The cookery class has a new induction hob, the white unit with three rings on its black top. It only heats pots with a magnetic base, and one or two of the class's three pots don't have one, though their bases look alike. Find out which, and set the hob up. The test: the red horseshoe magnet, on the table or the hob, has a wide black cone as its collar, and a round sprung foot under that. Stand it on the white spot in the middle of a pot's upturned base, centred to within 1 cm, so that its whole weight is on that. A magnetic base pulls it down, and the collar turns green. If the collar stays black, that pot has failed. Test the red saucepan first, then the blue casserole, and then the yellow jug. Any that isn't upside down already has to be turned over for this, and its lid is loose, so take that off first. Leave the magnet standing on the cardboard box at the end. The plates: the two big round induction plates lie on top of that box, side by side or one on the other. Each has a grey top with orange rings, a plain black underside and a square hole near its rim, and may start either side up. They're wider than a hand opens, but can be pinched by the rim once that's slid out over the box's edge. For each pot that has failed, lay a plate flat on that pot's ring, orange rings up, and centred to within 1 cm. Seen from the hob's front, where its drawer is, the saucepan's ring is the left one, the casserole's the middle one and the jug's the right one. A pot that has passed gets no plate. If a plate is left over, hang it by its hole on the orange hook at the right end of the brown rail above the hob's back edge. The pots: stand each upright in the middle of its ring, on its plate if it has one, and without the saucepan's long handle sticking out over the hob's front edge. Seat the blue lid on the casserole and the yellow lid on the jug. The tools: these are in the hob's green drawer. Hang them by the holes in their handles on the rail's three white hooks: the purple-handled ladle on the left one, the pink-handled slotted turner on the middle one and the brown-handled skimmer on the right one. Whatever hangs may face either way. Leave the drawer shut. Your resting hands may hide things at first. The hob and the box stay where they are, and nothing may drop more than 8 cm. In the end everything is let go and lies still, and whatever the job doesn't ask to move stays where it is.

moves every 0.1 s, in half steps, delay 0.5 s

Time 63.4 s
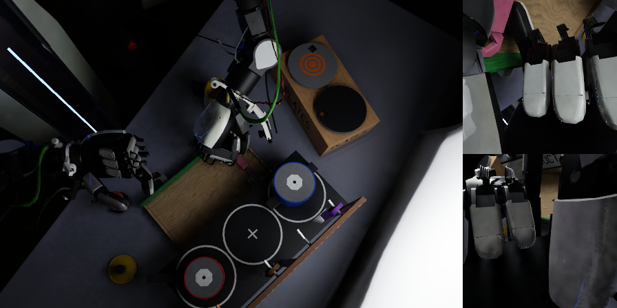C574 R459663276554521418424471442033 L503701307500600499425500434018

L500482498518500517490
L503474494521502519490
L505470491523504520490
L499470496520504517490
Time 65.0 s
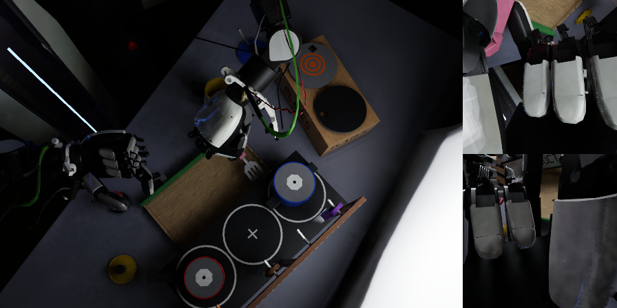C574 R459663276554521418424471442033 L502688309481596521425500434014

hold
R497510504494500501500 L490490499501502506490
R497518508488498502500 L480482497502502512490
R501536522479494505500 L464468495502504525490
R503548535471490506500 L453454491503506533490
R514542555476486500500 L449450490501506535490
R522530568481482495500 L451452489501506535490
R521518560487484494500 L463464492502506527490
R523508560487484492500 L467466491500506524490
R525502566485484490500 L461462492502504527490
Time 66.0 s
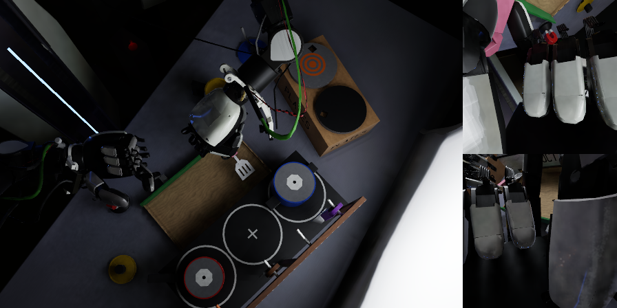C574 R459665278555513418425465444033 L497685310473593524425495434014

R526500569487482490500 L461462492500504526490
R516502545495488495500 L477476493498504516490
R511502532497492495500 L479478495500504516490
R510500528495494495500 L474474496503502519490
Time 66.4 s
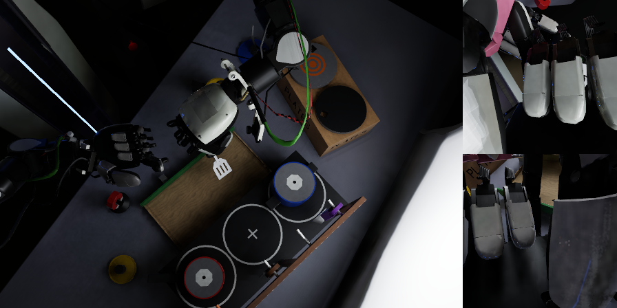C574 R463671290564497423430456443033 L488676309452583528425478437014

R510500528493494495500 L471472494501502520490
R508500527495494495500 L475476494500504516490
R505500519498496498500 L482484495500504512490
R505500509 L486488496501502510490
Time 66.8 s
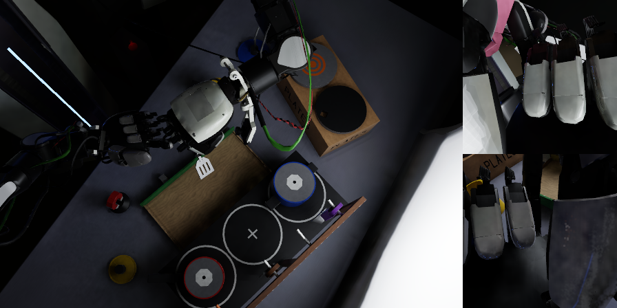C574 R466671300571488430433456440033 L481670308441575530428468438014

L488488496501500508490
L488488498501502508490
L488490498501502508490
L488490498499502508490
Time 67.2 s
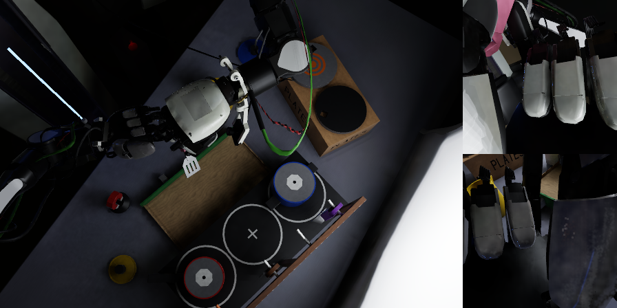C574 R468670304572483433434455440033 L477666308434568532431461439014

L490490499499502508490
L492492499
L494496497
L496498497
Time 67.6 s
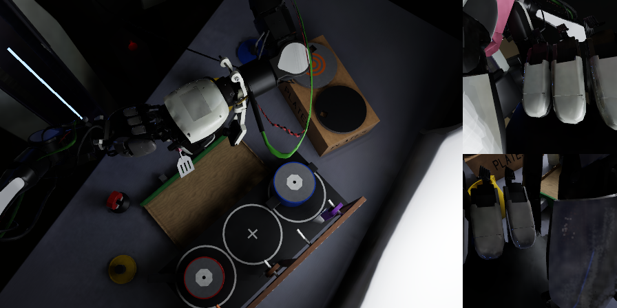C574 R468670305573482434434455439033 L475664307430563533433458439014

hold
hold
R509496493498498500500
R518492488496496499500
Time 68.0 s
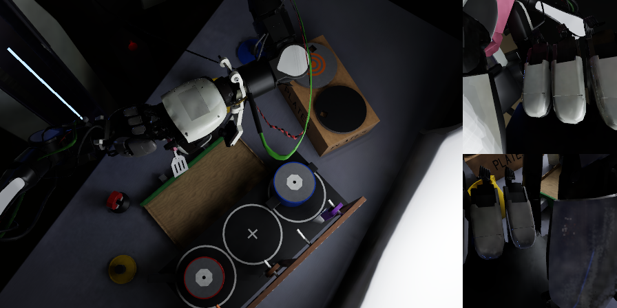C574 R468670305573482434434455439033 L473662307428561534434455440014

R523488483494496497500
R521488479
R519490483
R514492486
R512494488498498500500
R512496488
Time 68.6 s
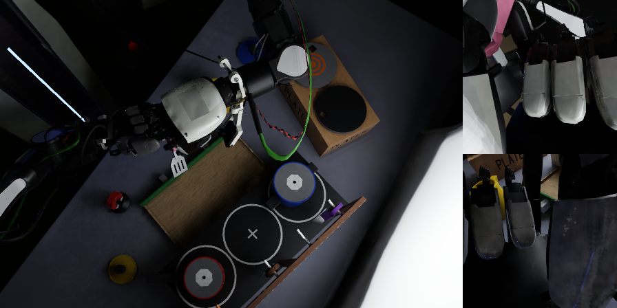C574 R470670305575482436436455438033 L473662307428561534434455440014

R512494488
R512492488
R507494491498502500470
R503498494498502500470
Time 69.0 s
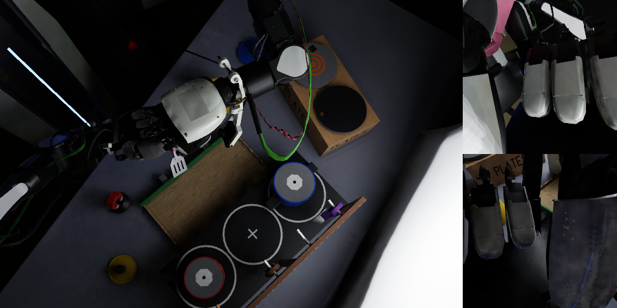C574 R473668303575480437436455438033 L473662307428561534434455440014

R501500496500500502484
R500502498500500502489
R500502500500500500489
R500502500500500500489
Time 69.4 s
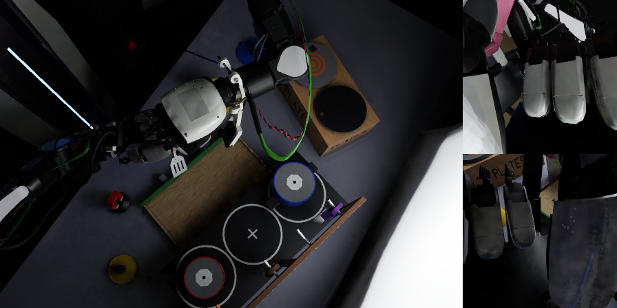C574 R476667302575480437436455438026 L473662307428561534434455440014

hold
hold
hold
hold
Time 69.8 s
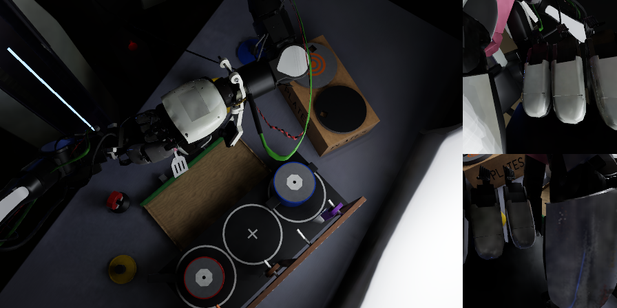C574 R476667301575480437436454438015 L473663307428561534434455440014

L500498500502500500531
L500498500502500500531
L500500500500500500522
L502504502500500498514
L502504502500500498509
L504504503500500498507
L506506503500500498506
L504506503500500498505
L504504503
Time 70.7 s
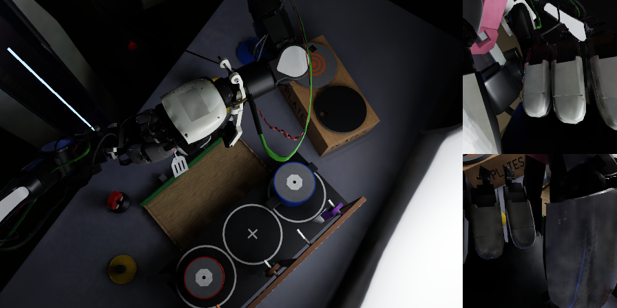C574 R476667301575480437436454438015 L473662307427560534435455439031

L508500501
L512496502
L522486499
L533476497
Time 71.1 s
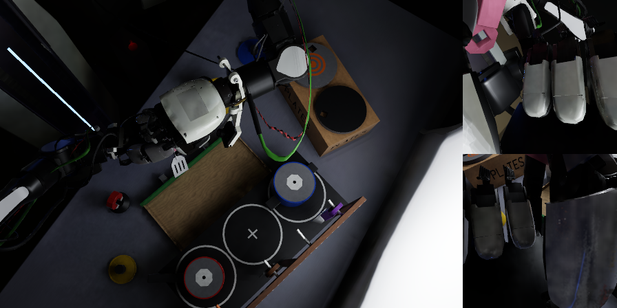C574 R476667301575480437436454438015 L473662307427560534434454440035

R489492494 L544474504503496490500
R477484489 L550476516504496484500
R472472474504502501490 L553486538508494475500
R471464463508504501490 L557496555511490467500
R498468459516508502490 L555504567513490464500
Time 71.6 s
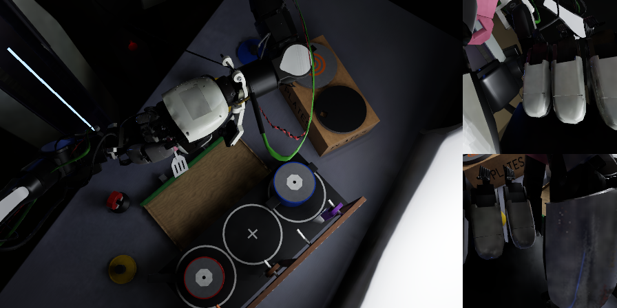C574 R476667301575480437436454438015 L474659307427559534435454440035

R526478459524512504490 L550506570514490462500
R528486476516508502490 L536504546508492473500
R539488480518508501490 L534504545508492475500
R555496472528512504490 L540506556511492469500
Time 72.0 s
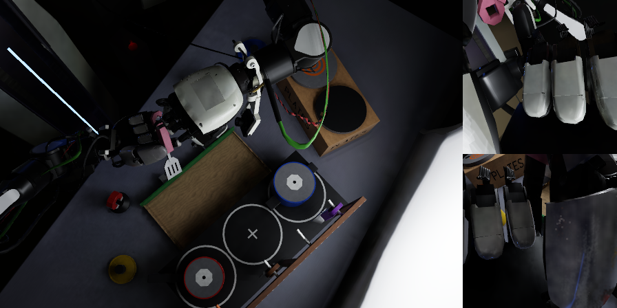C574 R473665299575481436436455438015 L481654309431563535432460438035

R544494478520510501490 L532504543507494477500
R545492482518508501490 L535504548508492475500
R556496478528510504490 L540506556513492470500
R543494484520508501490 L532504543508494475500
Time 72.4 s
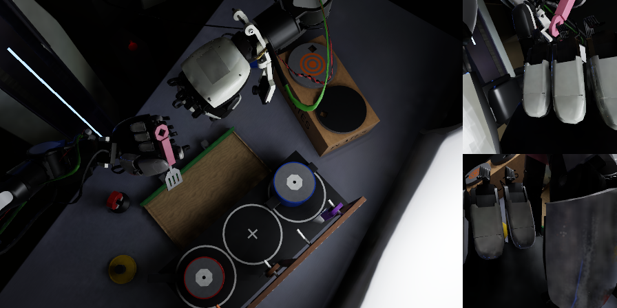C574 R476661292571494430433462436015 L490655321445575537430482431035

R545490482518510499490 L535504548508494475500
R556496476528512504490 L540504558511492469500
R545494484520508503490 L532504545507494477500
R549488483518508499490 L533506549510492475500
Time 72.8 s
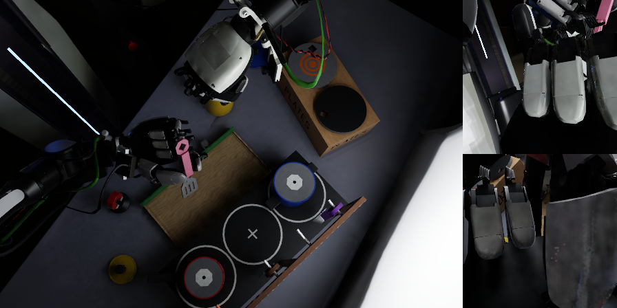C574 R485661286565508424429470436015 L495655330456580540431499428035

R558496474528512504490 L540504556513490470500
R545496482520510503490 L530502541507494477500
R547486483518510499490 L525504536507496483500
R558496476528512502490 L523504536507494483500
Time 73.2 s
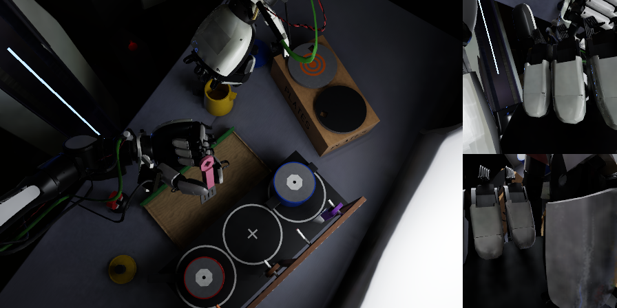C574 R494661281558523422425479438015 L501655339469584544435514426035

R545496484520508503490 L519502525504496486500
R547488481518508501490 L512504516503496494500
R550494479524510504490 L505502505
R545494482520508503490 L506502503
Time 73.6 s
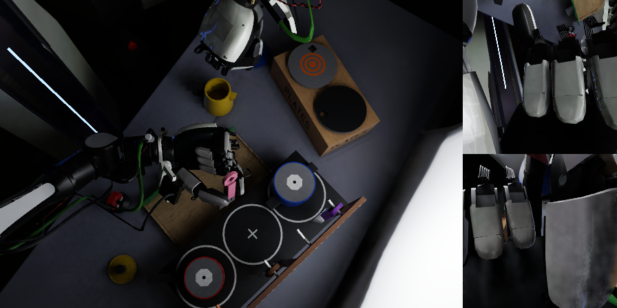C574 R502660276552534422421486441015 L507656346479585547441527424035

R539490484512506500490 L505502505
R535498485510504499490 L505502505
R531502484510504501490 L506502503
R524500487508504501490 L506502503
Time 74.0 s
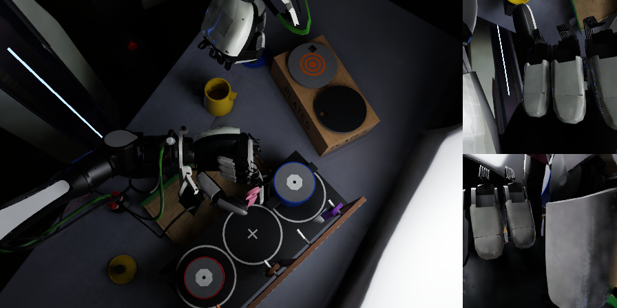C574 R510661272546548425417493444015 L509656350484586549444533424035

R520498491506504501490 L505502505
R512496498 L505502505
R510498499 L505502505
R510502498502498498490 L506502503
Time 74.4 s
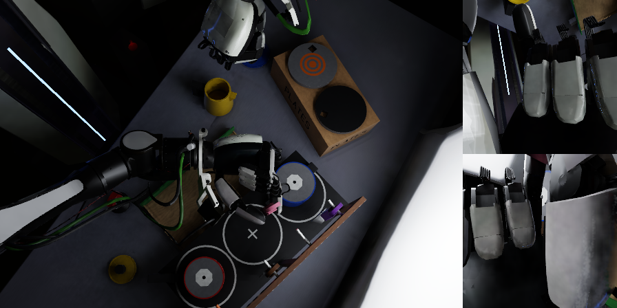C574 R518660268541557429415498448015 L509656350484585549444533424035

R511502494 L506502503
R509500491500500500490 L506502503
R509502491 L506502503
R508500497 L504502503
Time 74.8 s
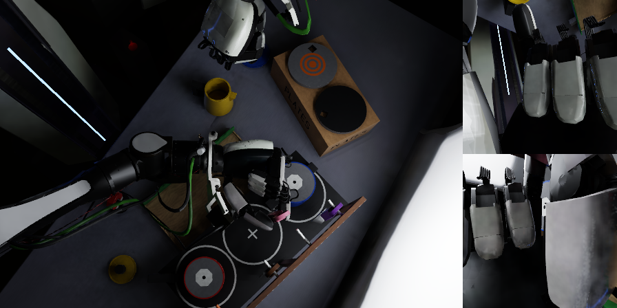C574 R521661266539561431413499451015 L509656350484585549444533424035

R506498499 L504502503
R504498503 L506502503
R502498502 L504502503
L504502503
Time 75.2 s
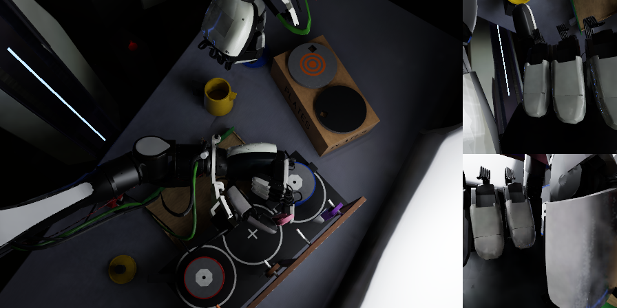C574 R523661265539561431413500450015 L509656350484585549444533424035

L506502503
L504502503
L504502503
L504502503
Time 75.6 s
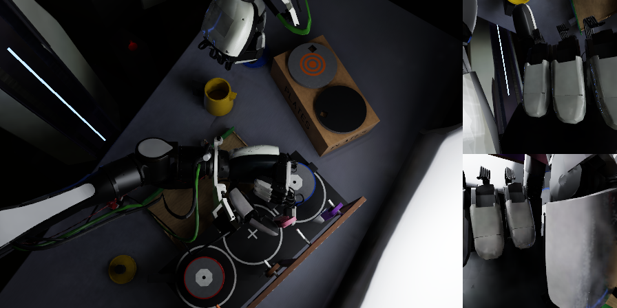C574 R523661264539561431413500450015 L509656350484586549444533424035

L504502503
L504502503
L504502503
L502500502
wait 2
R509502495
R516504490
R519504483
R517506480
R510504485
R510504487
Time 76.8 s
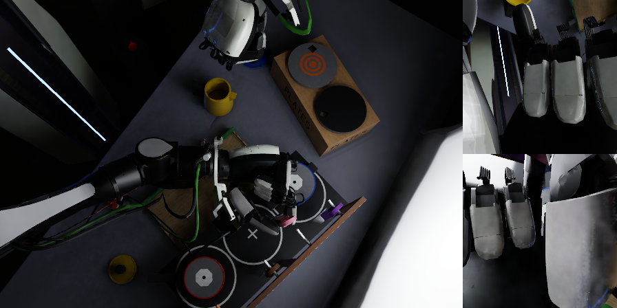C574 R524661264539561432413500450015 L509656350484585550444534424035

R510506489
R510506487
R508508487
R508510487
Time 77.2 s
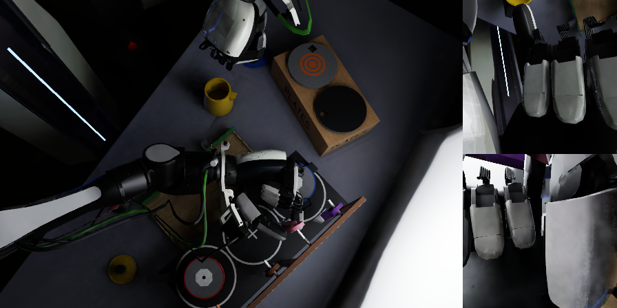C574 R527662262540562432413500450015 L509656350484585550444534424035

R508512489
R503510492
R501506496
R498504498
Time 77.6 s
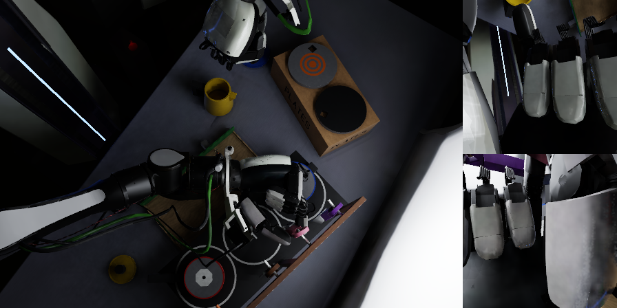C574 R529663260540562432414500450015 L509656350484585550445534424035

R498504500
R498504500
hold
R500504500
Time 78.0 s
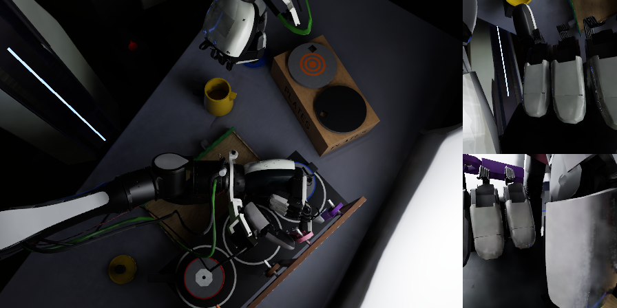C574 R530663258540561432413501450015 L509656350484585550445534424036

R500504500
hold
R498504498
R499502496
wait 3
R498502498500500500532
R498502498500500500532
R500500500500500500524
R500502500500502500515
R500502500500500500510
R498502498500500500507
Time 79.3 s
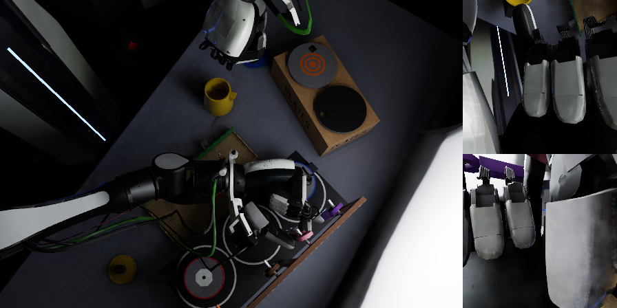C574 R530664259540561432414500450015 L509656350484585550445534424036

R498502500500500502505
R498502500500500502505
hold
hold
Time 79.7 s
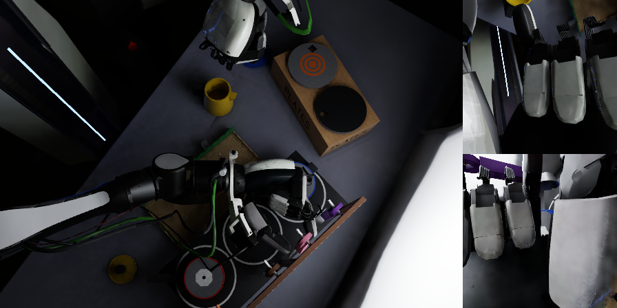C574 R530664258540561432413501450035 L509656350484585550445534424036

hold
hold
hold
hold
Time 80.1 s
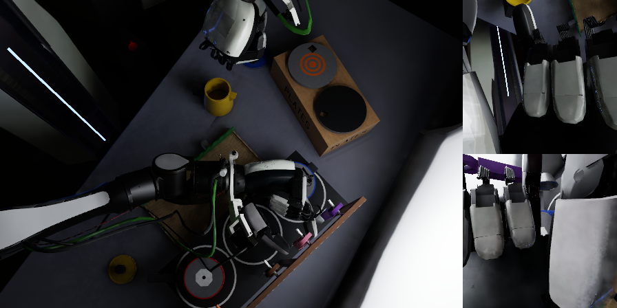C574 R530664258539561432413500450037 L509656350484585550445534424036

hold
hold
hold
hold
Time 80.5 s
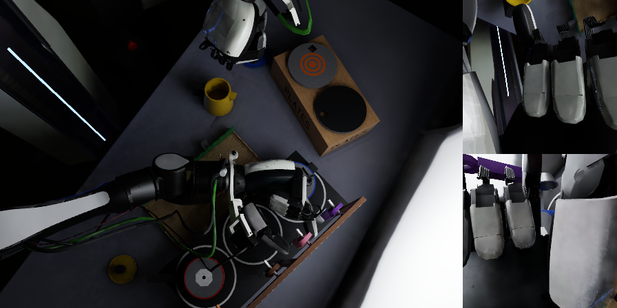C574 R530664258539561432413500450037 L509656350484585550445534424036

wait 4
R497498506
R494496511
R486488524
R479482533
R459478530508506501500 L493508491498504500496
R442478522514512502500 L486514484498506500500
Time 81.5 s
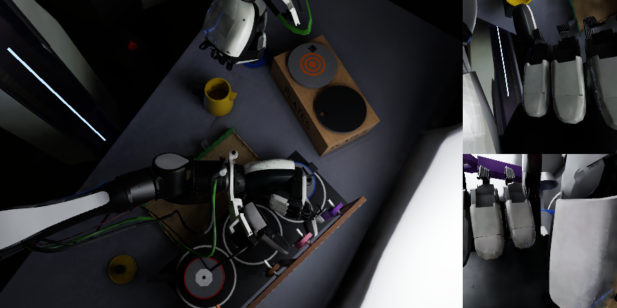C574 R530664259539561432413500450037 L509656350484585550445534424036

R429482502518518503505 L472526470496512499487
R425486485518522505505 L462536458494516497489
R434488478516520504505 L461534460496514499493
R439488477516520504523 L460536458496514499484
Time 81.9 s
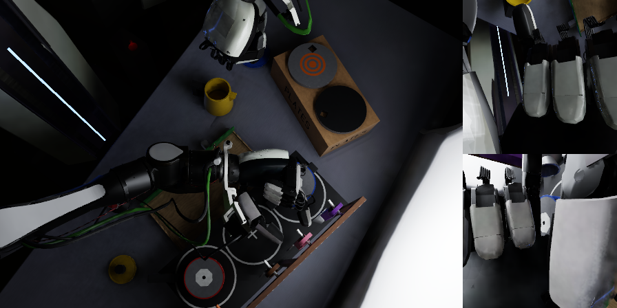C574 R527663264538562432413499450037 L509656350485586549444534424036

R437490476516520504522 L459540451494516497486
R433492476516520504517 L453542449494518497491
R456492481510512503511 L467526467496512499500
R456492481510514503526 L468526469496512501489
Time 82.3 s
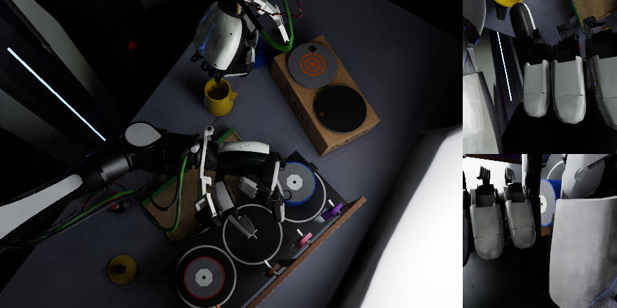C574 R515661265529570435409500459038 L506660346489587548440532427027

R446492480516518504524 L463534460494514499489
R435492476518520505517 L454544453494518497500
R459490480510514501511 L465528466498512500500
R457492479510514503522 L466528469498512502500
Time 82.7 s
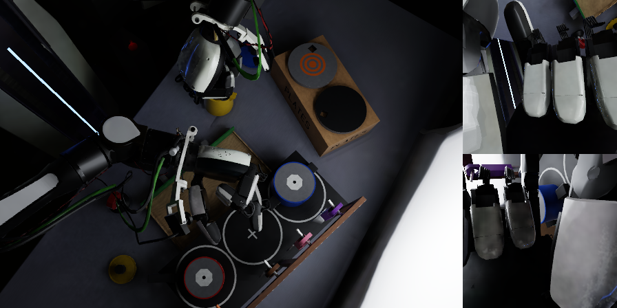C574 R503660261517578440404500472054 L498668336497589545433531433013

R444494480513518506520 L464536458494516499500
R435494476517520507515 L455544451494518499500
R459492480510514501510 L467528467496510499500
R457490479510514501507 L464528468496510499500
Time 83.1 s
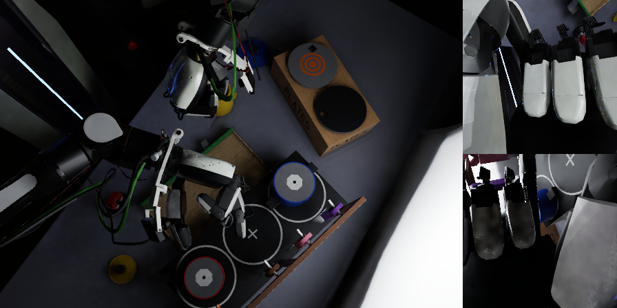C574 R493660258508584446402498482072 L492674329502591541427530438000

R445494478514518504505 L461536460494516499500
R435494476515522506500 L455544451494518499500
R457492477510516503500 L466530469498512500500
R453492479512516502500 L470530469498510500500
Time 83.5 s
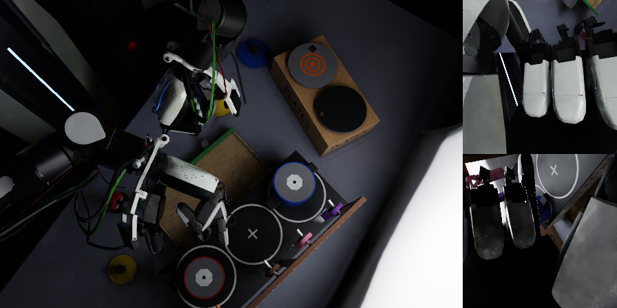C574 R483659255499589454400495492088 L486680321507593537422528444000

R439494477516520504500 L469540461496514497500
R433494474515522506500 L466544459494514497500
R441490473514520504500 L469548465496512499500
R447492476512518504500 L478554470498510500500
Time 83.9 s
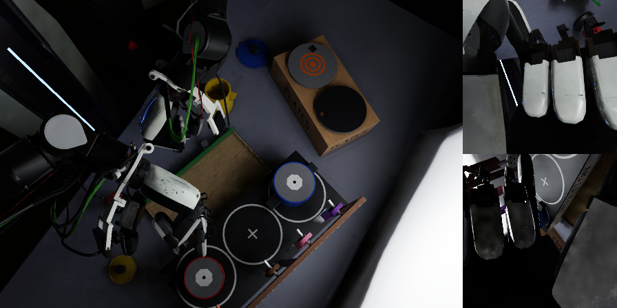C574 R474659252491592462400492502090 L479686314511594532418527450000

R466494483508512501500 L490550482
R486496488502506500500 L497540492
R497498495 L505522491
L514510486
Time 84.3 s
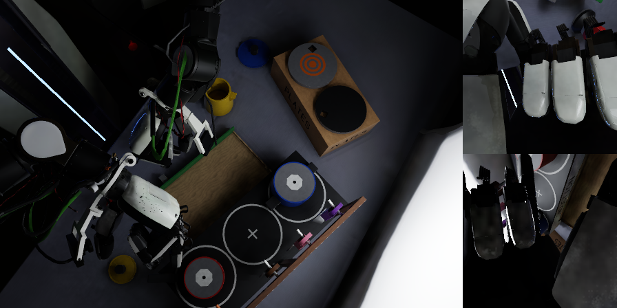C574 R465659250485595472401487511090 L474692307515595529415527456000

L527504470494498497500
L537502455489500492500
L547502442484498487500
L552500439482498485500
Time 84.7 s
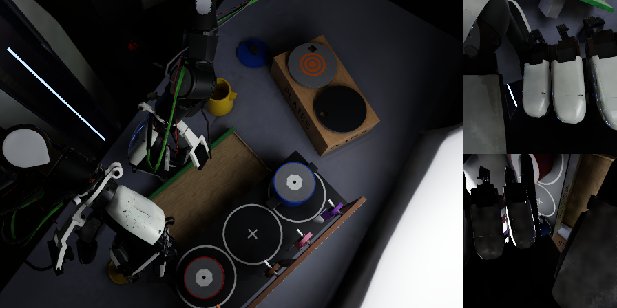C574 R458658247481596479403485518090 L472701303517595527413527460000

L552500439482498483500
L552500439482498485500
L552500439482498485500
L546500446484498485500
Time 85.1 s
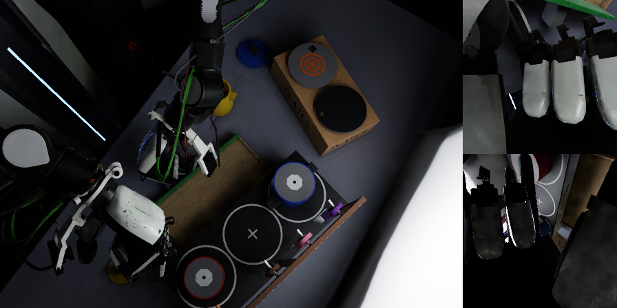C574 R458658247481596479403485518090 L478702298520595523413528458000

L532498464489498490500
L525500469491498493500
L524500471491498493500
L520500477493498495500
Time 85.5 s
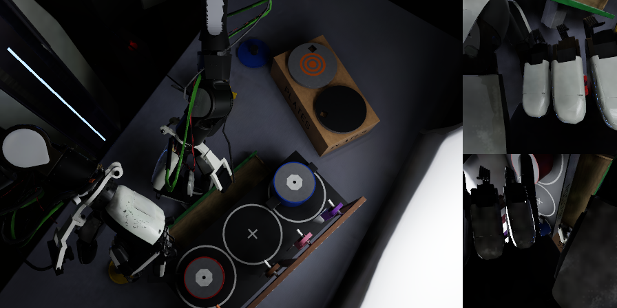C574 R458658247481596479403485518090 L488702287530595512417532455000

L515500482
L515502482
L510500485
L505500493
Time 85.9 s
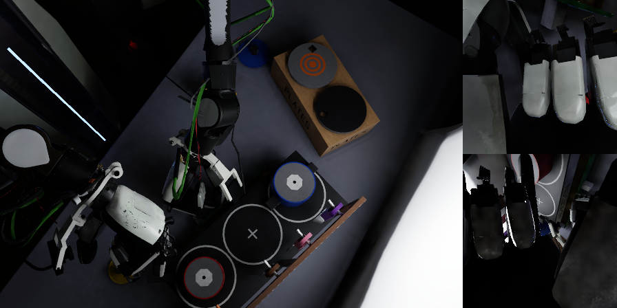C574 R458658247481596479403485518090 L494702280536593504419534452000

L505500495
L500498498
L498496502
L495496503
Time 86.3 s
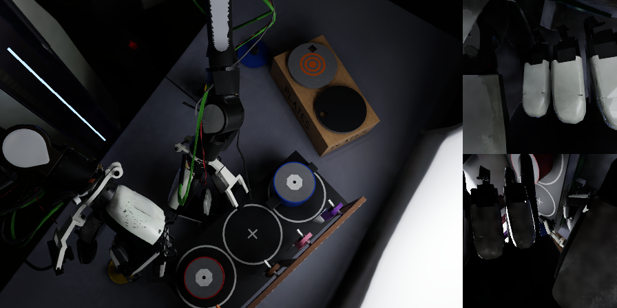C574 R458658247481596479403485518090 L496702277537593503419534451000

L493496507
L490496511
L491498509
L493500505
hold
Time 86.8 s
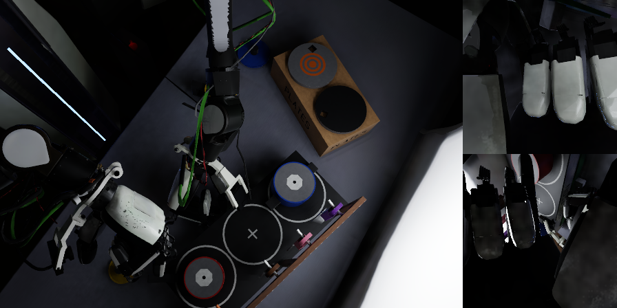C574 R458658247481596479403485518090 L496702277537593503420534451000

hold
hold
hold
R500498502506502501500 L497498504
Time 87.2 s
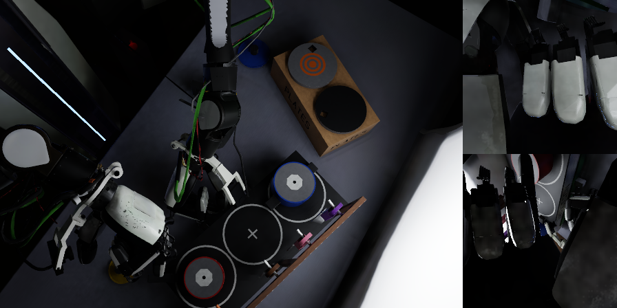C574 R458658247481596479403485518090 L495701278538593502420534451000

R499498506510502501500 L497494506
R501494510521506505500 L494478513
R502492512529508508500 L489466521500500502500
R504490513529510506500 L490454537501496506519
R506488511528510504500 L494450552502494510519
R505492509524508504500 L499456550502496510515
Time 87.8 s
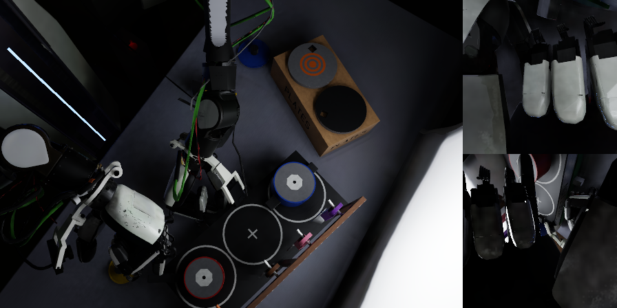C574 R458658247481596480403484518090 L495701278538593502420534451000

R505492507521508505500 L502460555502494512540
R503494508521508505500 L501460561502492516540
R503494508521508505500 L502460567503490519530
R505494507516506502500 L505470547502492512519
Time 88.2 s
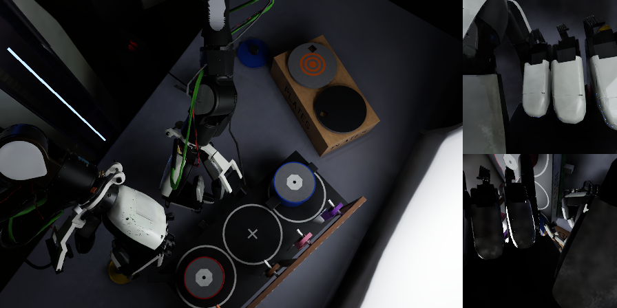C574 R457657251474597501405474518090 L493695284535594504420532449004

R505494507516506504500 L503474549502494512540
R502494510521506505500 L499472559504492515540
R504494513523506505500 L500468571505490519531
R505494505514506502500 L505478547502494512519
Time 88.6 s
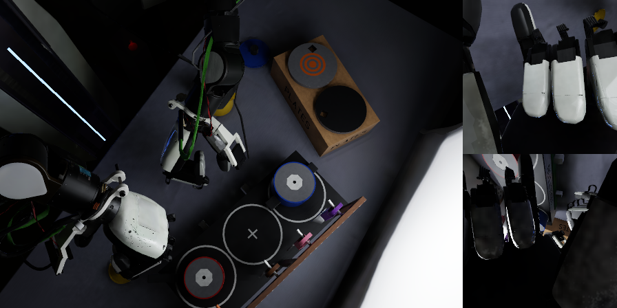C574 R456656253470594517407467519090 L493687295525596508420525446034

R505496505514506504500 L505490549502494512522
R502496510521506507500 L501498561504492517518
R502494512525506508500 L502504579507488521513
R503494505514506502500 L506502555504490513508
